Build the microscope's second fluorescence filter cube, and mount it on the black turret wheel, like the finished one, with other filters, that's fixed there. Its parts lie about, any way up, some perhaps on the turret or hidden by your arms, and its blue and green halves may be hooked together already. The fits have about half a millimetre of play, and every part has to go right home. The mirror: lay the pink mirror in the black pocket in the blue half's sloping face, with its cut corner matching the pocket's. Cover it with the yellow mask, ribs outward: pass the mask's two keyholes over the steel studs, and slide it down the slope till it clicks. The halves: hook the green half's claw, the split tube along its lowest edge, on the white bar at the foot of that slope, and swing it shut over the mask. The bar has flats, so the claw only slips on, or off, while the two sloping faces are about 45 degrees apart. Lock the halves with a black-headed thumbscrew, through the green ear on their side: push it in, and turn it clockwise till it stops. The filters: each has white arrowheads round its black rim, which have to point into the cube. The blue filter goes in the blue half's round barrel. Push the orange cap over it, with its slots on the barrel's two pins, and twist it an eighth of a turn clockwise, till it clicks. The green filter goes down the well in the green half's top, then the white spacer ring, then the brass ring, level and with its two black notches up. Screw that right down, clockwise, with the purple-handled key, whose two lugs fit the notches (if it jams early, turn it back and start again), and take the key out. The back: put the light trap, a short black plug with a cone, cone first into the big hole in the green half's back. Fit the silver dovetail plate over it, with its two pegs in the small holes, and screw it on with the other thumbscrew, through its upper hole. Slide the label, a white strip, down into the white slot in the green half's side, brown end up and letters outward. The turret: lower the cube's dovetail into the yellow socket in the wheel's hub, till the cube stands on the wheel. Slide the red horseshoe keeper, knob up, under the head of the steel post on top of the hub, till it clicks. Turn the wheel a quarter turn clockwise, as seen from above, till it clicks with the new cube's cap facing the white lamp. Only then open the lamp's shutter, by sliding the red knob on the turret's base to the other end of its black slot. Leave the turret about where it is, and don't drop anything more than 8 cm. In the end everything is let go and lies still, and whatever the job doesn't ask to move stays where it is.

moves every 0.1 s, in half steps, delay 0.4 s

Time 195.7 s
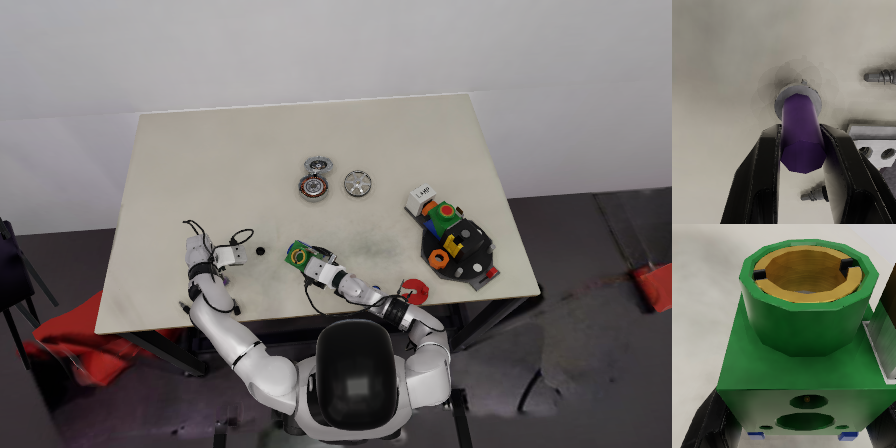C560 R480743367427527562549458576063e553725313 L423750354501600498533498406021e441688314

L500506502
L500512502
L500518502
L502516500
L502514502
L502516500
L502512498
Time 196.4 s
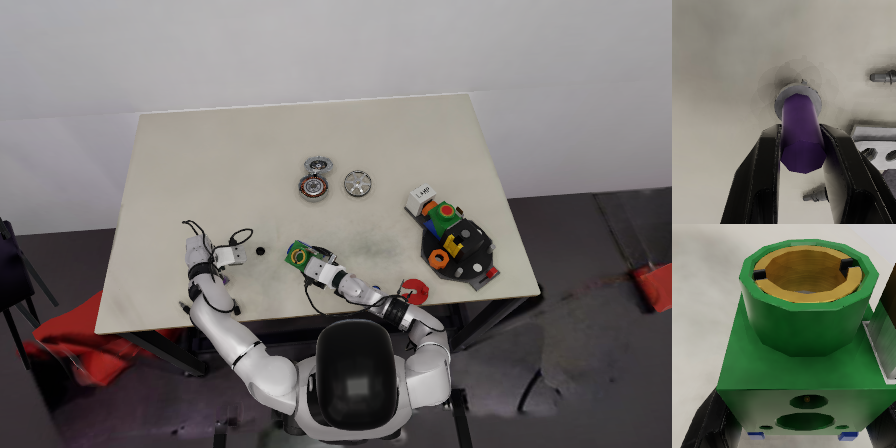C560 R480743367427527562549458576063e553725313 L422751355500600499534499406021e441688314

L502506500
L502504498500500500514
L502502498500500500513
L502504496498500500509
L500502496
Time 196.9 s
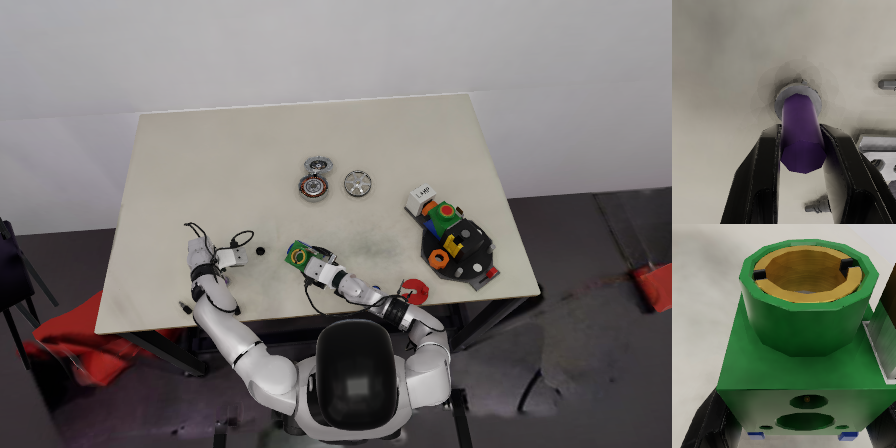C560 R480743367427527562549458576063e553725313 L422754355500600500534500406021e442690315

hold
hold
hold
hold
hold
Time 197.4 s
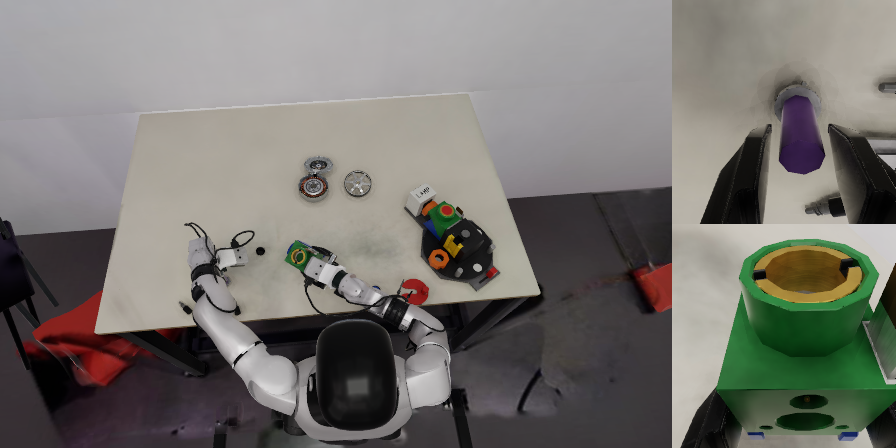C560 R480743367427527562549458576063e553725313 L423754355500600500534500406033e441690315

hold
L500494500
L500486500
L500474500
L498466500
L498464498
L500462498
L509464490506498492500
L519464485513494485500
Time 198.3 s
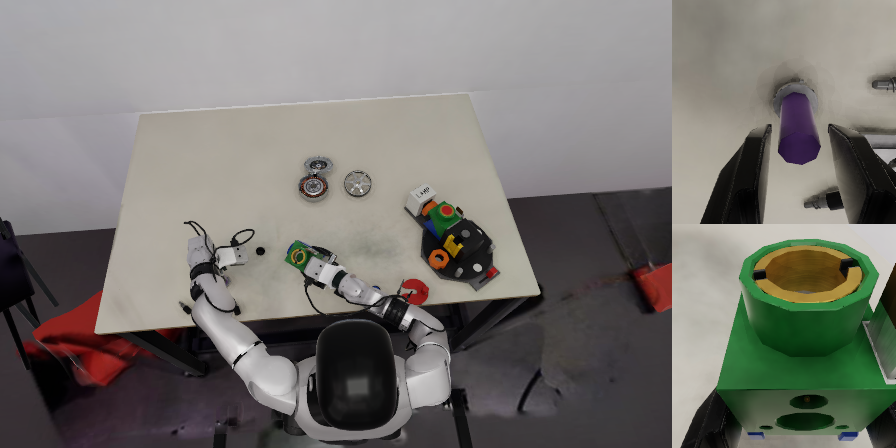C560 R480743367427527562549458576063e553725313 L423751355500600499534499406033e441688314

L535494474519490477500
L552522471524488471500
L560540469526484469500
L563540475530482468500
L561536477530480470500
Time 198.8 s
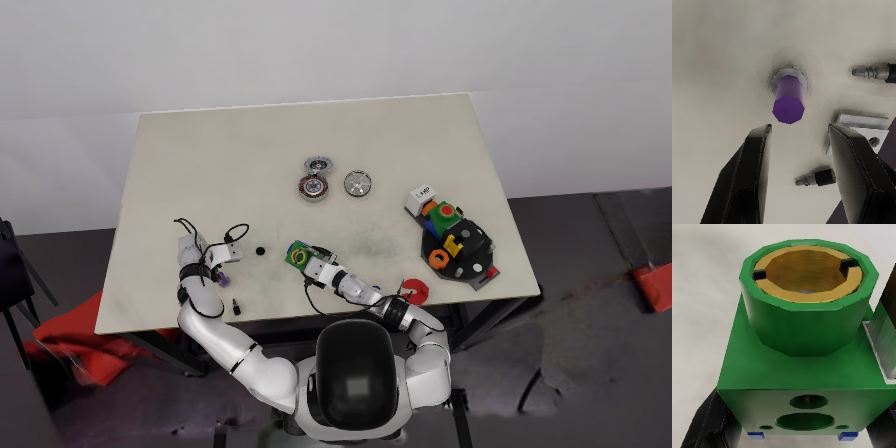C560 R480743367427527562549458576063e553725313 L424743353506600506538503408033e436681307

L555528479530478472500
L551518485529476474500
L545514486529474474500
L539506486527472473500
L535502486527470475500
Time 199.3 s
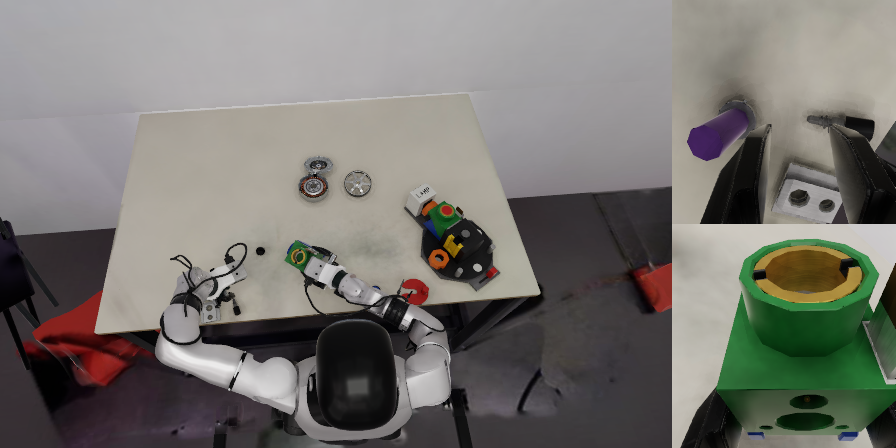C560 R480743367427527562549458576063e553725313 L433752345523593528554511417033e430680294

L531496488527468477500
L527494485527466477500
L523490485525466477500
L519488485525464479500
L513488483523464481500
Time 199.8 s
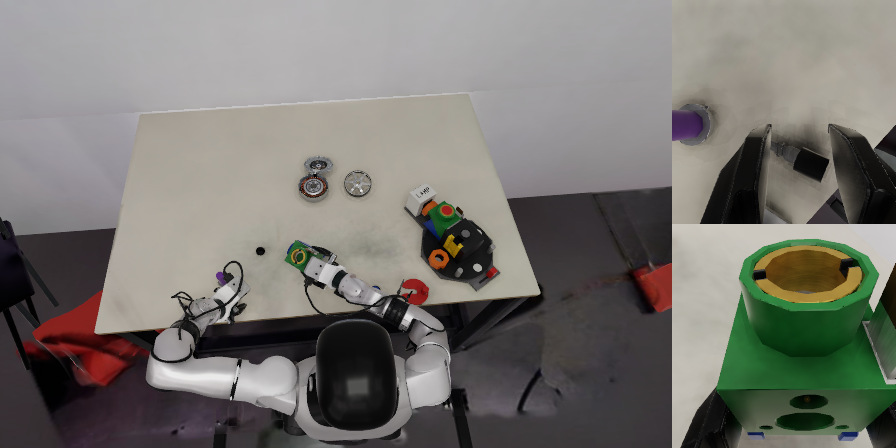C560 R480743367427527562549458576063e553725313 L439754340528582551574516434033e428680286

L509488480523462481500
L505488478521460483500
L503486476521460483500
L501486474519460483500
L498486472517460483500
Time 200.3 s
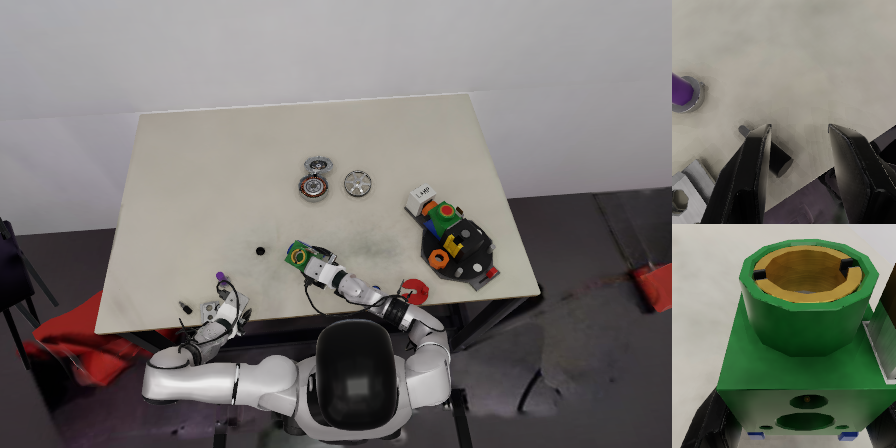C560 R480743367427527562549458576063e553725313 L441753337522569569588515456033e427681281

L494486472517458485500
L492486471515458485500
L497490480511472489500e496516492
L493490484511472489500e497518490
L492486496513470491500
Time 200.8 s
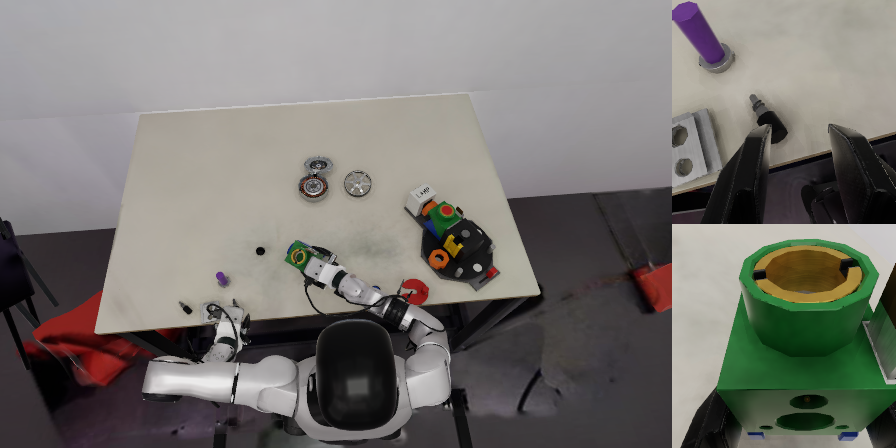C560 R480743367427527562549458576063e553725313 L439751331503557582599510490033e427684282

L498484506515476491500
L496496502506482492500
L496504504502484494500
L492508506502484494500
L490510505502482494500
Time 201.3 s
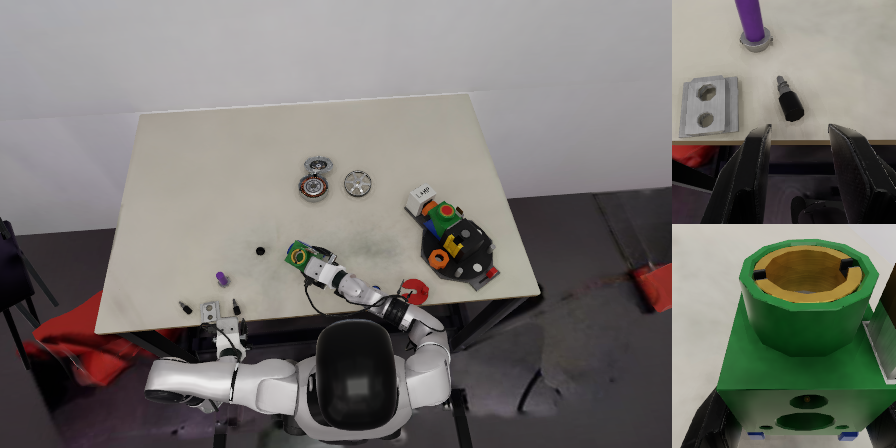C560 R480743367427527562549458576063e553725313 L436750327487550585599504513033e426689282

L490508501500486496500
L492506496498492498500
L496502494
L500502494
L500502494
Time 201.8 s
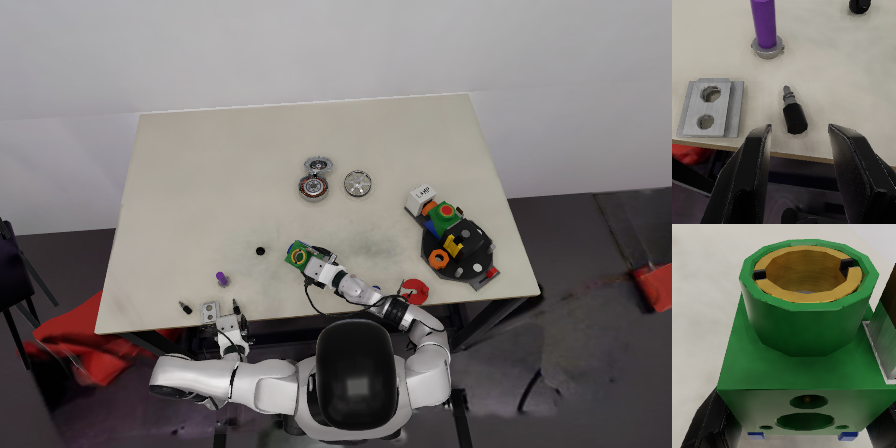C560 R480743367427527562549458576063e553725313 L435751330481548586598500522033e426692284

L500502492
L500502494
L500500496
hold
hold
hold
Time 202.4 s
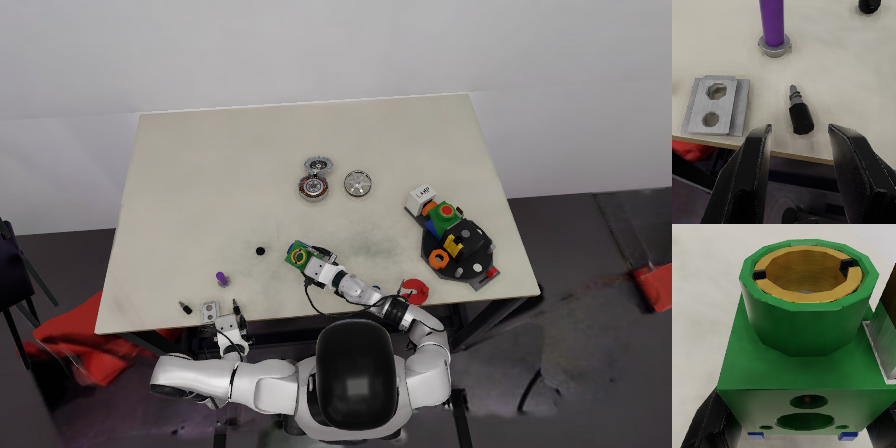C560 R480743367427527562549458576063e553725313 L435751329480549585597500523033e426692284

hold
L502518508500486500500
L505532514500476500500
L505532516502476500500
L493520520502484502500
L489514521502490502500
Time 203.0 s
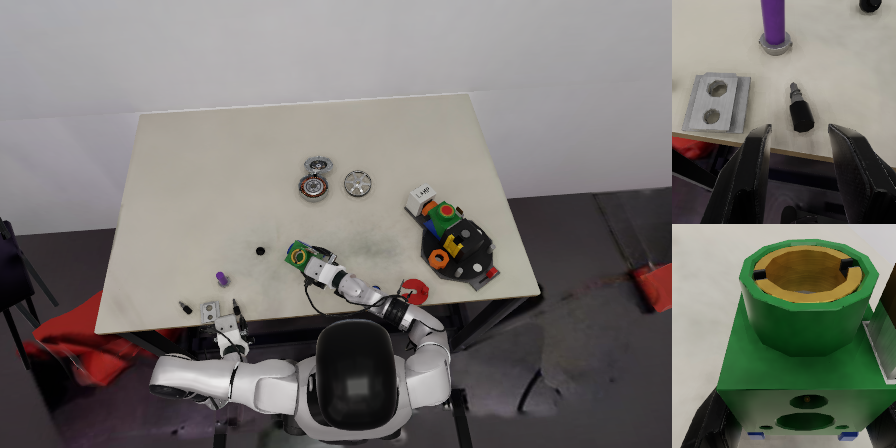C560 R480743367427527562549458576063e553725313 L434752329478549584597499526033e427694285

L489514521
L495512520
L495510520
L497508520
L495508520
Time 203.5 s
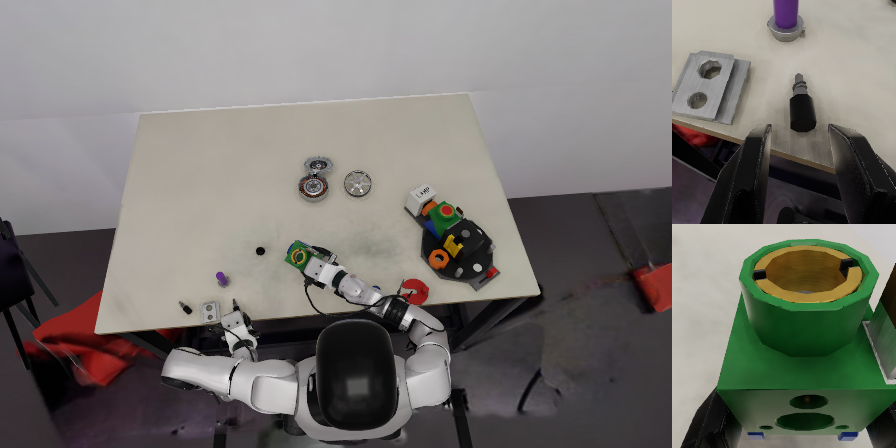C560 R480743367427527562549458576063e553725313 L434758332468550581593499537033e428700289

L495506520
L497504514
L501502510
L504500508
L504500506502500500473
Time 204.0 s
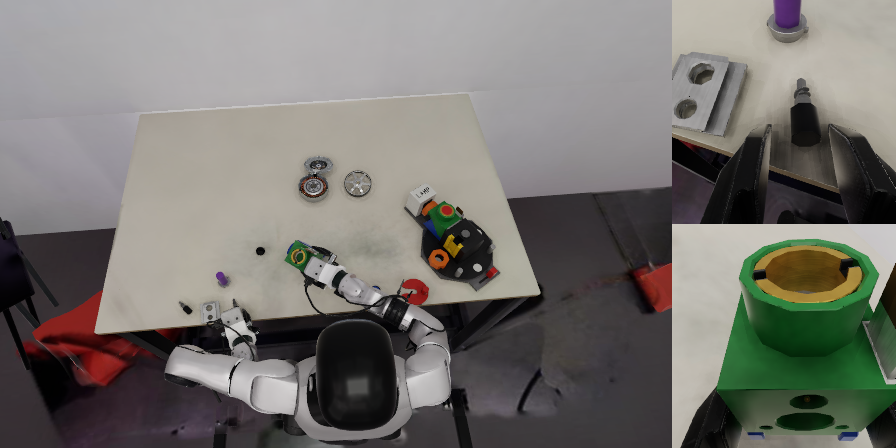C560 R480743367427527562549458576063e553725313 L433760335468550581593499538033e429702290

L502498506502500500473
L502498506502500500485
L502498504500500500491
L502498504500500500491
L500500502500500500490
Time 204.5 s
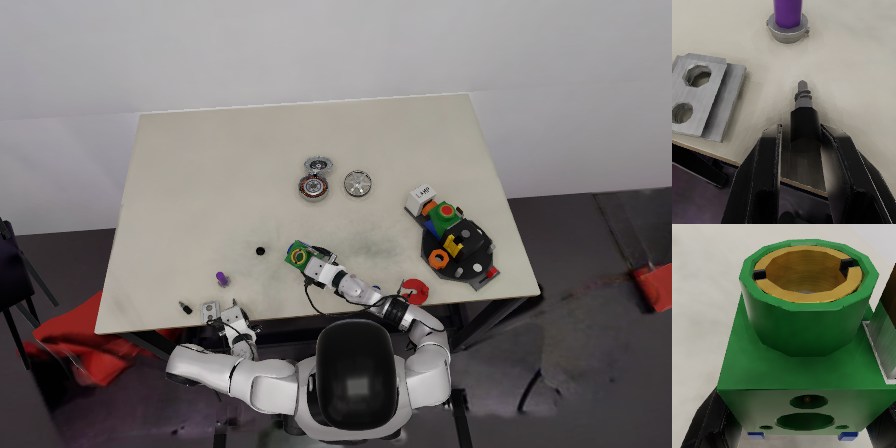C560 R480743367427527562549458576063e553725313 L433760336467549581592499538016e429702291

hold
hold
hold
hold
R505484482493502512490 L500494500
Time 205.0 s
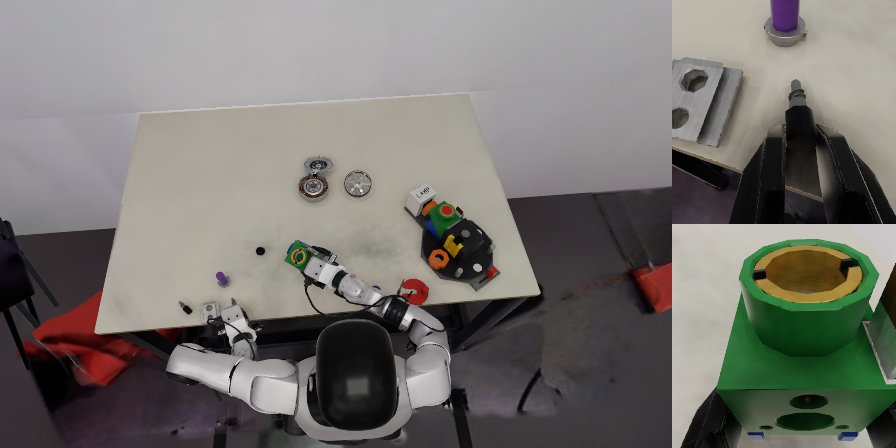C560 R480743367427527562549458576063e554726312 L433760337467549581593499538016e429702291

R512466463487504523490 L500488500
R513454447482506535490 L502482500
R513452447480508537490 L502478500
R511468445480506541490 L508460500502510500490
R513486447480506541490 L514444501502518498490
R513502445480506539490 L532444506502532492490
R511502443482506539490 L548456509503542488490
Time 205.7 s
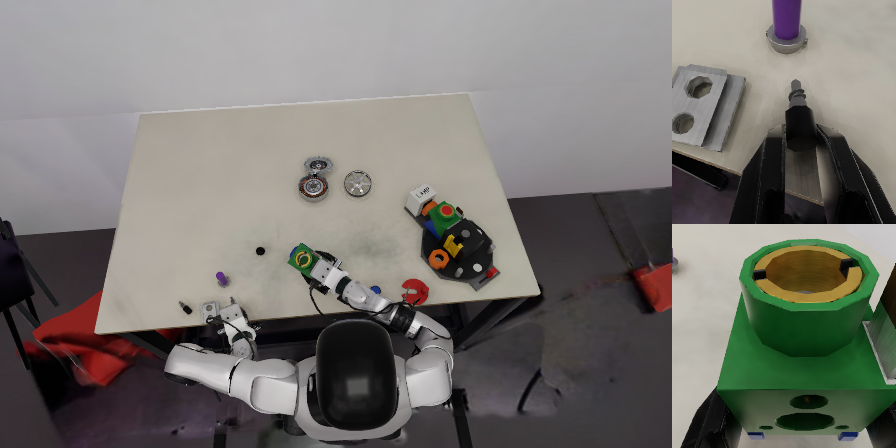C560 R483737360426521563558474577063e557728307 L433758337467549581592499539016e428699290

R504498460491502526490 L556470507503546486490
R497494476497498514490 L554476505503546488490
R493494486500496506490 L554478503501546486490
R493500488 L552478501501546486490
R493500488 L550480497501544486490
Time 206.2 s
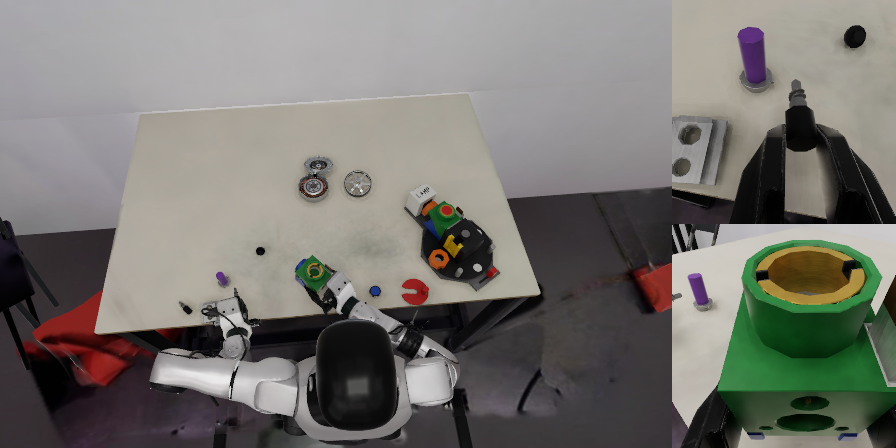C560 R487738351426512567567501574063e560733296 L438746339488547588598493517016e427689285

R493502486 L550480493501546486490
R493502488 L549476491501546486490
R494500492 L545472490501544486490
R498500496 L547472487501544484490
R500500498 L545470482501544484490
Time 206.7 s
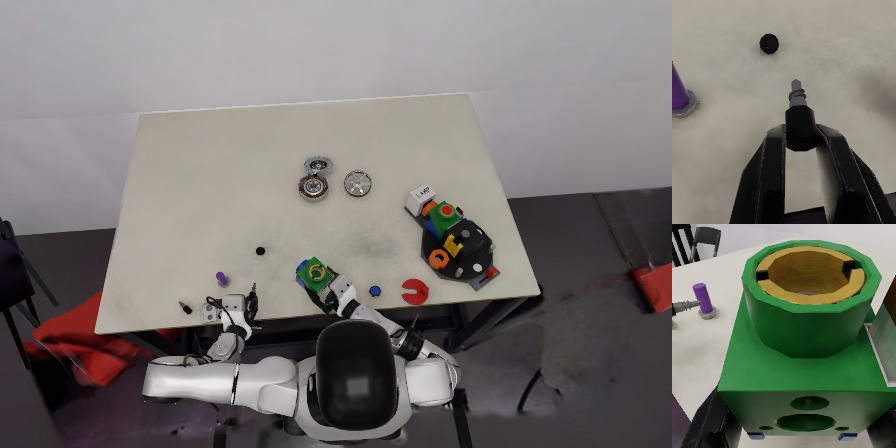C560 R487737350426510567567502574063e561733295 L449741340520545587598484486016e427683281

L545472486501540484490
L539474490501534488490
L532480496501526490490
L520486497500518494490
L516492505500510496490
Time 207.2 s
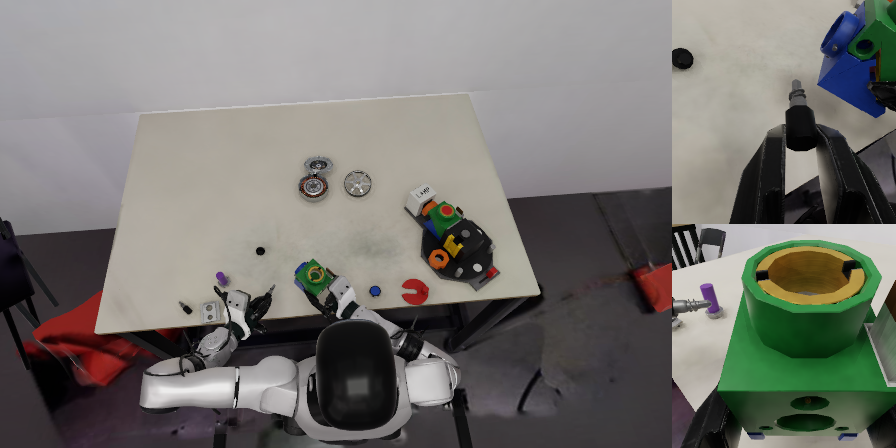C560 R486737349425510566566503575063e561733294 L460735337553539575585473454016e428680278

L515494511500508496490
L515494513502506496490
L513494513502506498490
L513494513502504498490
L513494515502506498490
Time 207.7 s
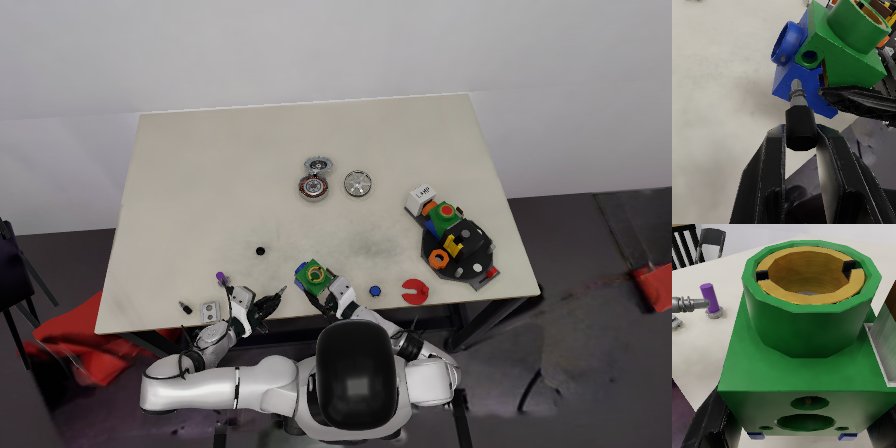C560 R486737349425510566566503575063e561733294 L466732336567536565575468441016e428679278

L509496513
L504496508
L502496504
L500496504
L500496504
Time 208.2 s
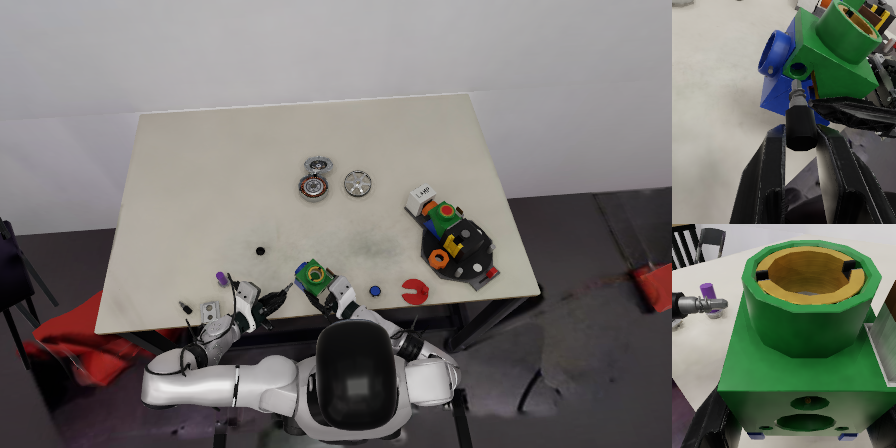C560 R486737349425510566566503575063e561733294 L469732338570534562571467438016e427680280

L500496504
L500496504
hold
hold
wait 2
L504504502498504500490
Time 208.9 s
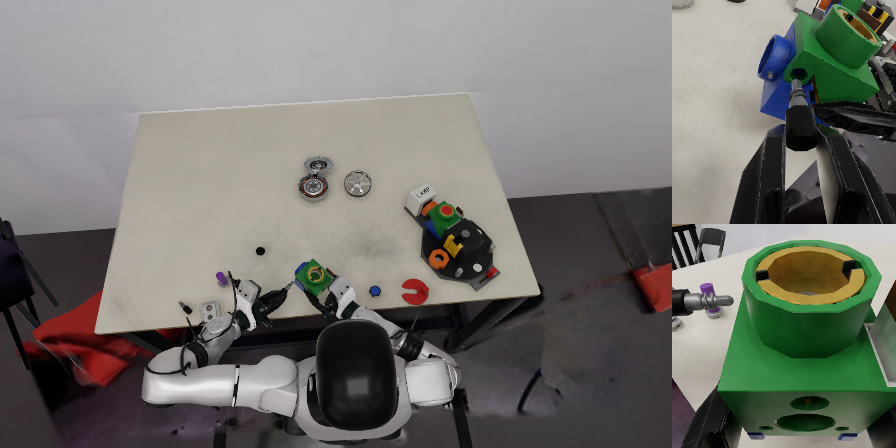C560 R486737349425510565566503575063e561733294 L469731338570534562571467438016e427680280

L508506506496508502490
L510508507496510504490
L506506504498506504490
L502504500
hold
hold
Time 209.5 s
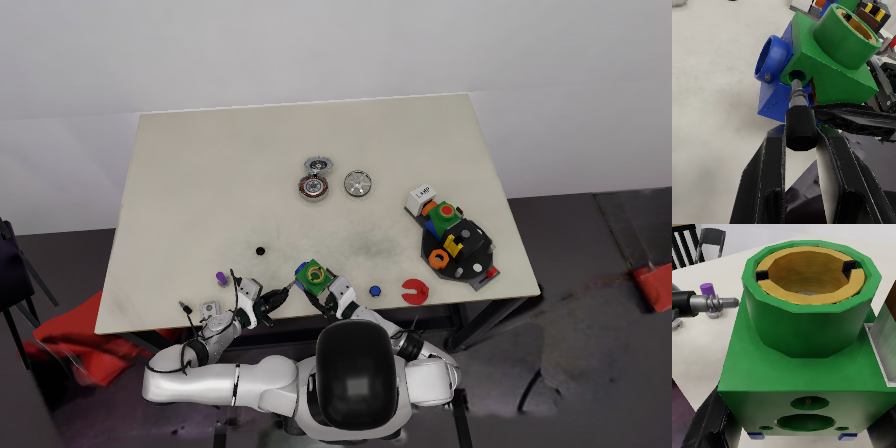C560 R486737349425510565566503575063e561733294 L470732339572535559569467435016e427681281

hold
L502502504
L506502508
L509502511
L509500511
L509500511
L507500510
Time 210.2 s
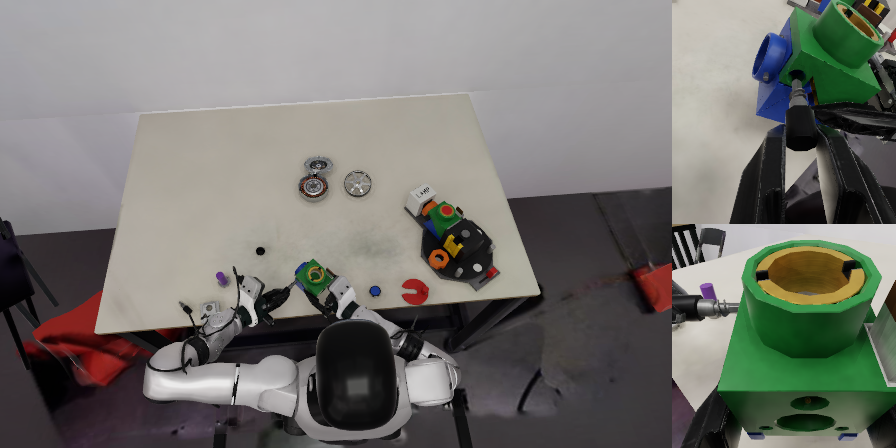C560 R486737349425510565566503575063e561733294 L471732339573536558568467435016e427681282

L507500510
L507498512
L509498513
L509500513
L509500511
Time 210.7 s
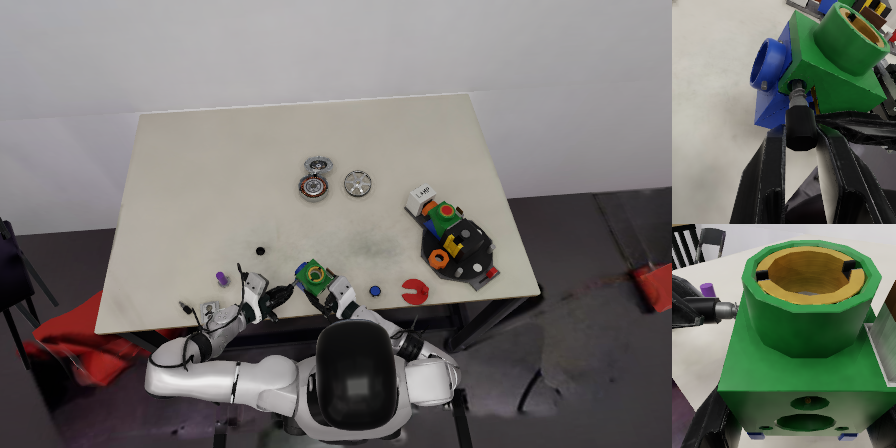C560 R486737349425510565566503575063e561733294 L473733341573536558568467435016e427682284

L509500511
L507500510
L509500511
L506498508
L504500504
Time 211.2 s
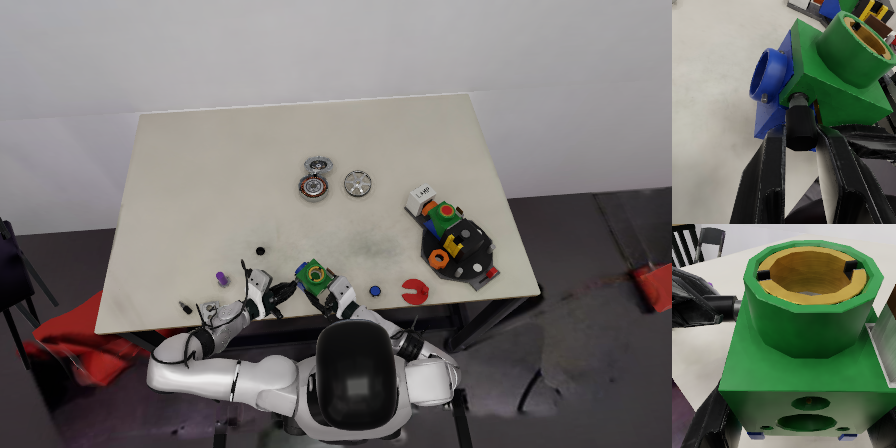C560 R486737349425510566566503575063e561733294 L475733344573536558568468435016e427683286

hold
hold
L500500502500500498514
L500500502500500498514
L500498500500500498511
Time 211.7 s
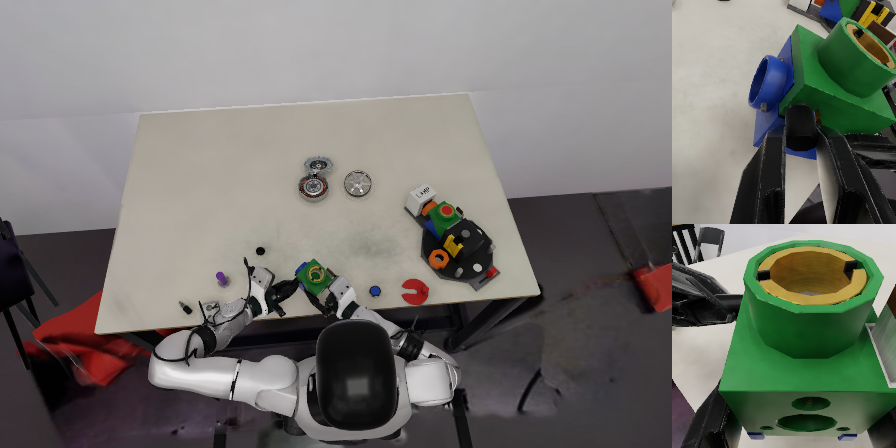C560 R486737349425510566566503575063e561733294 L476732345573536558568468435016e427683288

hold
hold
hold
hold
L500498502511494491500
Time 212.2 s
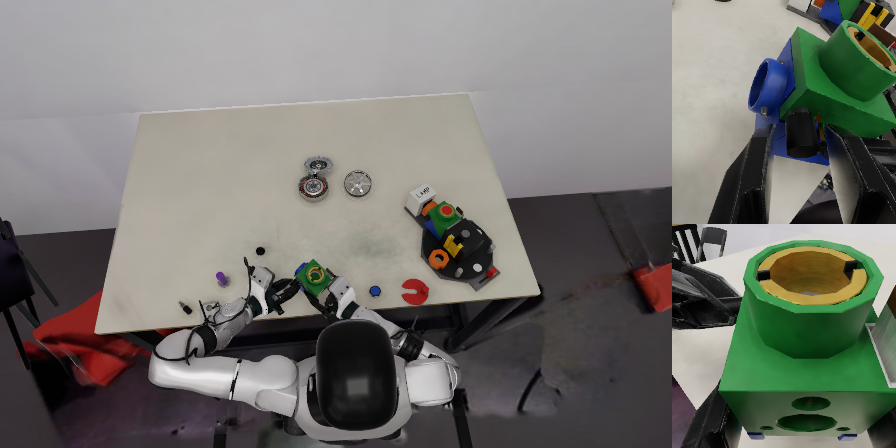C560 R486737349425510565566503575063e561733294 L476732345573536558568467435028e428683288

L500498504519488483500
L500496504527484477500
L500490506531484476500
L500488506533484476500
L498488506535484476500
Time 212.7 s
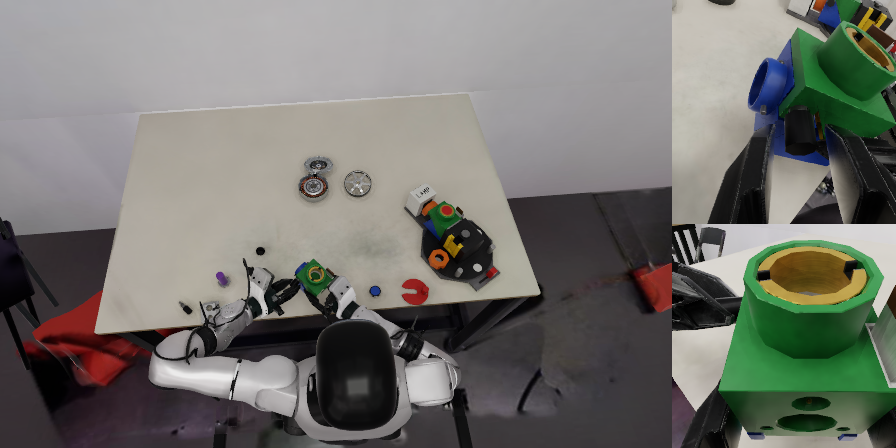C560 R486737349425510565566503575063e561733294 L476733345573530562568465436028e428686289

L498488504495486452500
L498488504454492427500
L494492504421494408500
L504490502415498399500
L505460518456500433500
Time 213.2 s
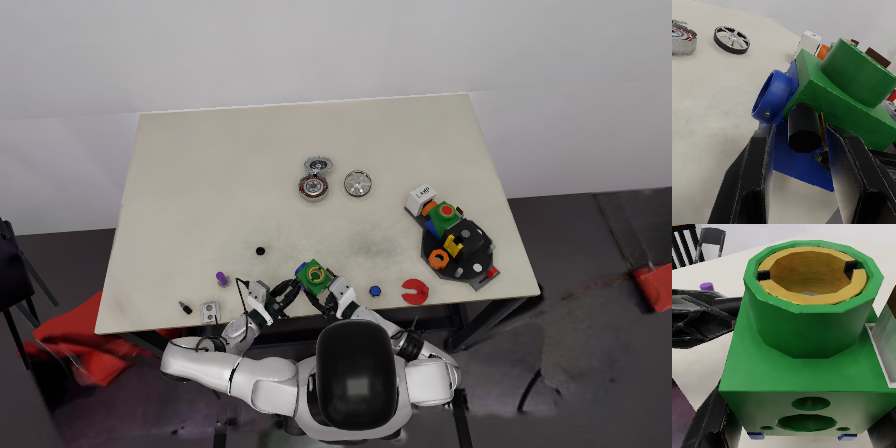C560 R486737349425510565566503575063e561733294 L477732345569503573568462437028e428698289

L485446525482500463500e523566413
L469454518497498490500
L485470513506502502500
L498488504
L504498498
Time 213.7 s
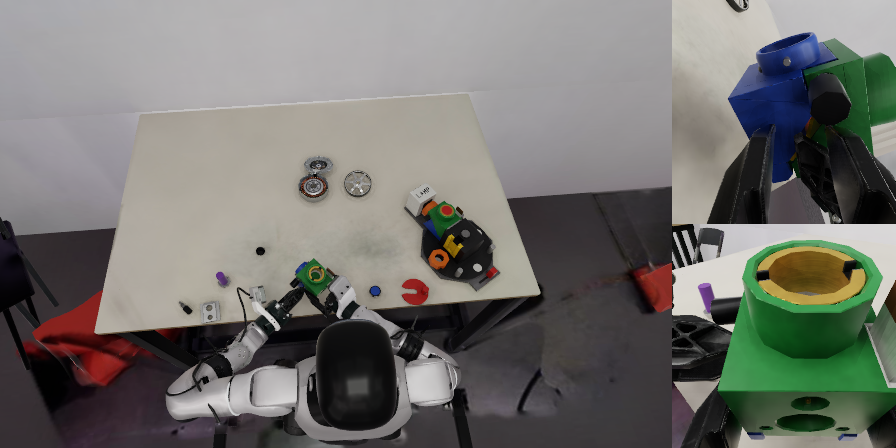C560 R486737349425510566566503575063e561733294 L479736344566502575534410472029e429708276

L504498498
L504498496
L504498498
L504498498
L504498498
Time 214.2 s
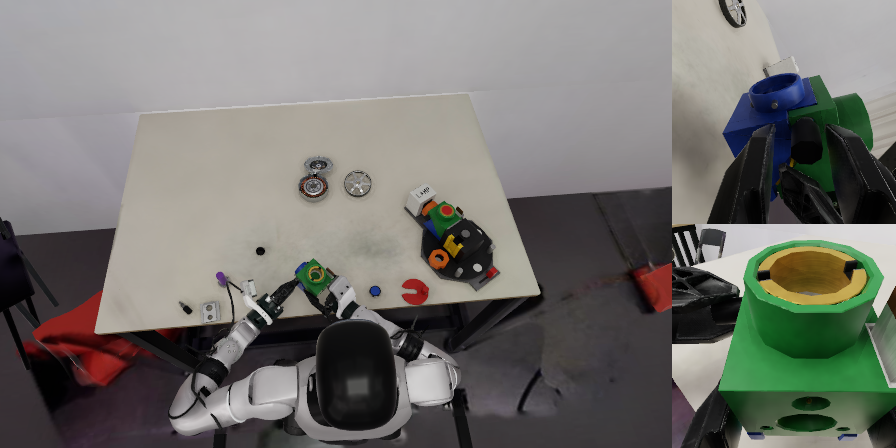C560 R486737349425509566566503575063e561733294 L475732346566500575533410472029e431711271

hold
hold
hold
hold
hold
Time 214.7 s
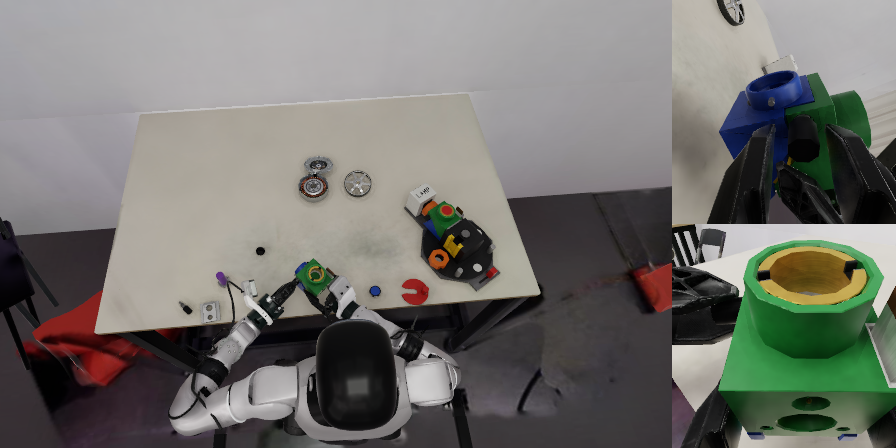C560 R486737349425509566566503575063e561733294 L476732346566500575533410471029e431711271

L500498498500502500500
hold
Le504508494
L500498500500502500495e504508494
L500500500500500500495
L498504502500500502491
L498502502500500500491
L498502500500500500491
L500500498500500498492
